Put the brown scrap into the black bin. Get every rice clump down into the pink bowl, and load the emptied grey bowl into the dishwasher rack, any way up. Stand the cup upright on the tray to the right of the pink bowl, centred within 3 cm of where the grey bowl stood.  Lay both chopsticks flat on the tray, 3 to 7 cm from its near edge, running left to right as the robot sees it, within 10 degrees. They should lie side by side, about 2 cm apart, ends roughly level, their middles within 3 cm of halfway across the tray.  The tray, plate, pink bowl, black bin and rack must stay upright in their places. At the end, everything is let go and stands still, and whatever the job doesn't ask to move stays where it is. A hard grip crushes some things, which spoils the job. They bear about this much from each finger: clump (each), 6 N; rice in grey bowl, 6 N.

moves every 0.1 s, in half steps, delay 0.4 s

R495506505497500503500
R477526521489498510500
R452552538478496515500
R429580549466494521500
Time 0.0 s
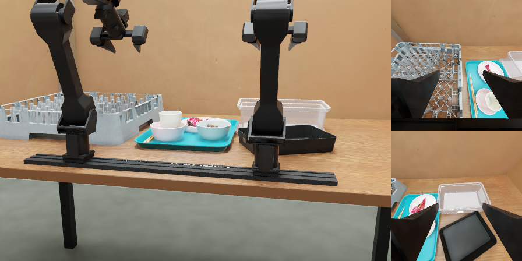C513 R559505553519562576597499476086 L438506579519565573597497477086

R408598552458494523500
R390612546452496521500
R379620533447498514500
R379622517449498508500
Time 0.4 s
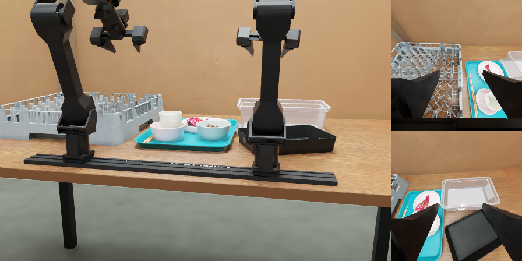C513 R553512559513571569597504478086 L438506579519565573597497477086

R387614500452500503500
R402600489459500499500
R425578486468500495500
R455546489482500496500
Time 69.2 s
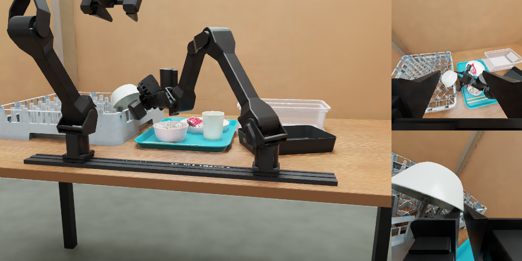C513 R448546587438501578568451555003 L442482552531556577593501463085

hold
R498478500
R498456500
R496444499500496498497
R496444499501492494497
R488464497500486492497
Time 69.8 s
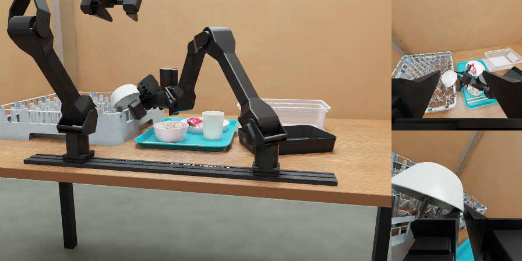C513 R448546587438502578568451555003 L442482552531556577593501463085

R482482496498484489497
R484494496500488492497
R484496496499488494497
R484494496499488494497
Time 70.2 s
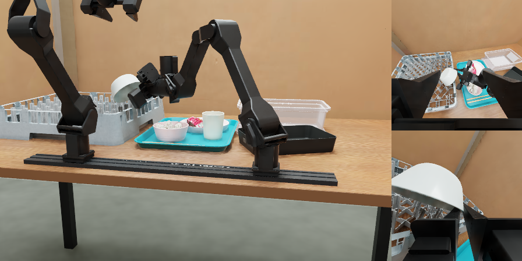C513 R447536587435503576565450557003 L442482552531556577593501463085

R482494496500488492497
R488494497499492494497
R490496498501492496497
R488496497501492496497
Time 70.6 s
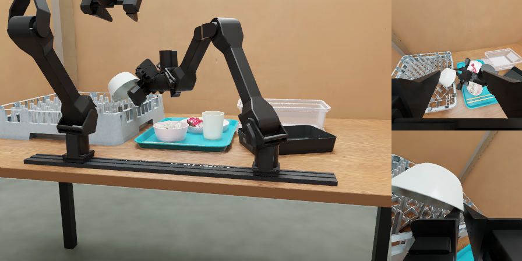C513 R444535586429508570556447563003 L442482552531556577593501463085

R490496500499494496497
R490496498499494496497
R488498497501492496497
R490498498501492496497
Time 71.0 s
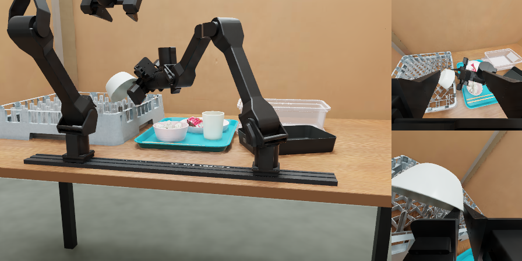C513 R442534586425511565550445567003 L442482552531556577593501463085

R490496498501494496497
R490500498499494496497
R490498498499494494497
R490498500499494494497
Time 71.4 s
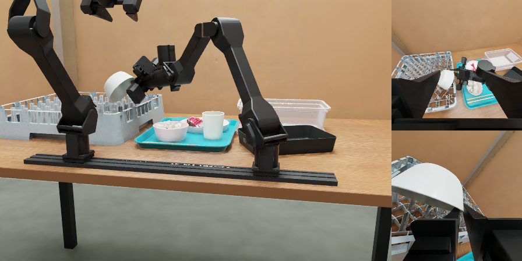C513 R440534585422513562545444569003 L442482552531556577593501463085

R490498498499494496497
R490496498500492498497
R492498498500494498497
R496498499
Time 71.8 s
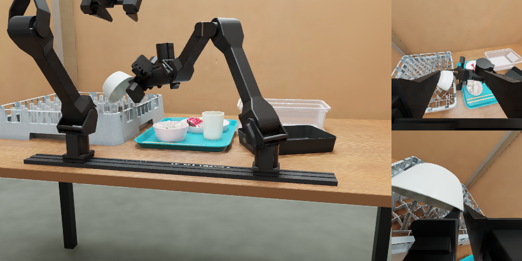C513 R439534585421516559541442571003 L442482552531556577593501463085

hold
hold
hold
hold
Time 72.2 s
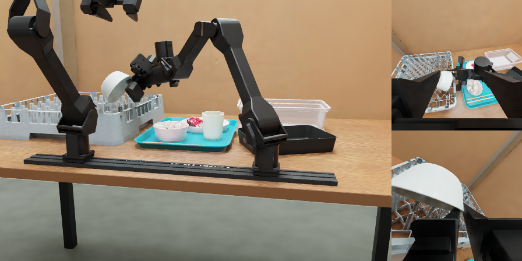C513 R437533584418518555536442573003 L442482552531556577593501463085

R495512503502498499497
R493520504506496499497
R493518503506496501497
R496518499
R498520500
R500522500
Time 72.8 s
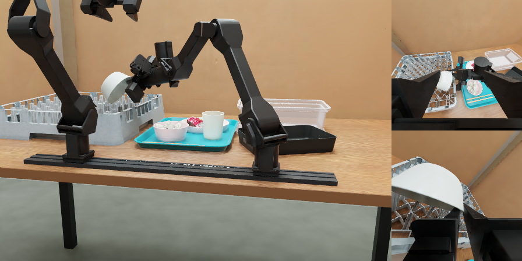C513 R437534585418518555536441572003 L442482552531556577593501463085

R500520500
R500516500
R498516500
R498510500
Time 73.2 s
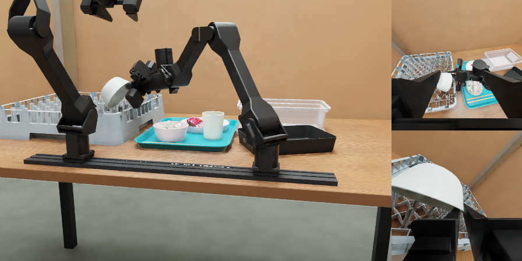C513 R436538585417516554535439571003 L442482552531556577593501463085

R500510500
R502510500
R500510498
R500510500
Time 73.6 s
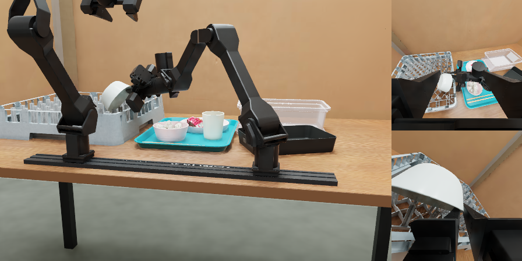C513 R436542585417516554535439571003 L442482552531556577593501463085

R500510500
R499510498
R500510498
R499510498
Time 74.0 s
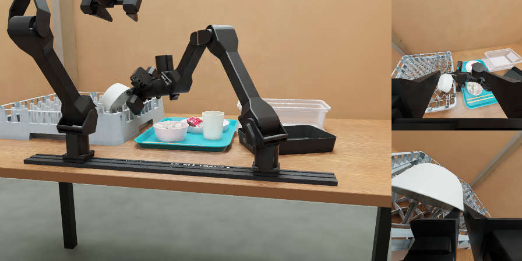C513 R436543585417516554535439571003 L442482552531556577593501463085

R500510500
R500510500
R500508500
R498506500
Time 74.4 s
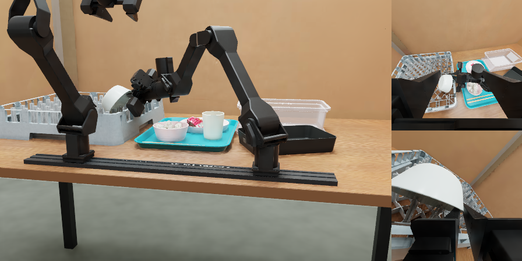C513 R436545585417516554535439571003 L442482552531556577593501463085

R498510500
R499510498
hold
hold
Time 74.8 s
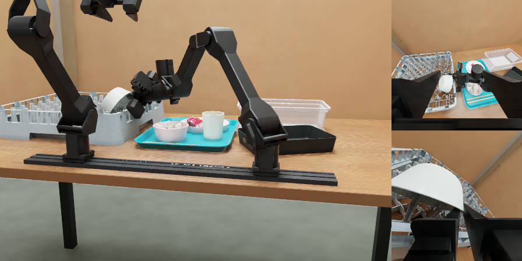C513 R437547585417516554535439571003 L442482552531556577593501463085

hold
hold
R500500500500500498519
R500500500500500500519
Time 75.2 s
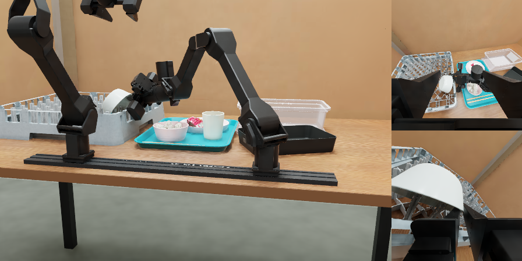C513 R437548585417516554535439571003 L442482552531556577593501463085

R500500500500500500516
hold
hold
hold
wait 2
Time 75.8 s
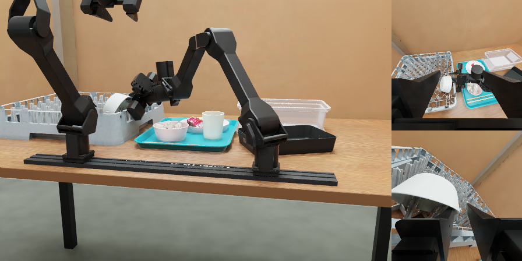C513 R437548585417516554535439571022 L442482552531556577593501463085

hold
R510498494
R520496486
R525496483
R525494483
R519496488
R517496488500500500508
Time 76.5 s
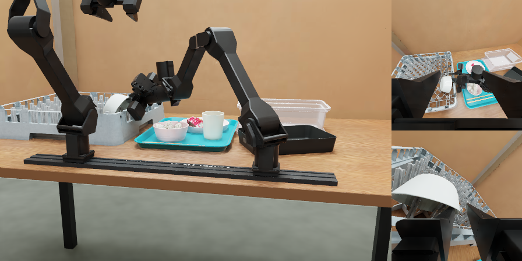C513 R438548584417517554535440572022 L442482552531556577593501463085

R522494487500500500508
R524494485
R524494485
R519496488
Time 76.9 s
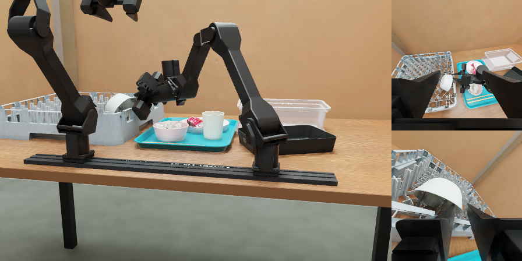C513 R442547581417517554535440572024 L442482552531556577593501463085

R517484490500504500510
R519470488500508500510
R517430488500512500525
R517402490500514500519
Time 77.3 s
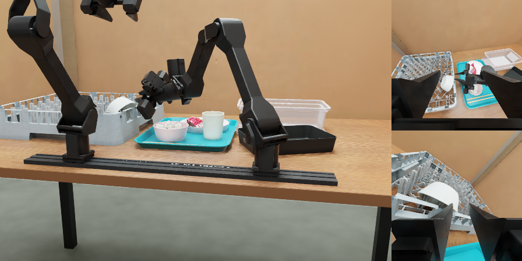C513 R447546578417516554535440572030 L442482552531556577593501463085

R512384493500514500519
R512382495500516500507
R507428497500510500505
R502476499
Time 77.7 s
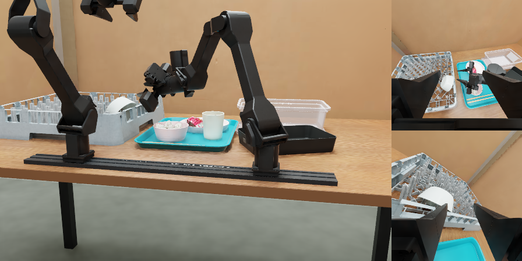C513 R450537576421517559539440570057 L442482552531556577593501463085

hold
hold
hold
hold
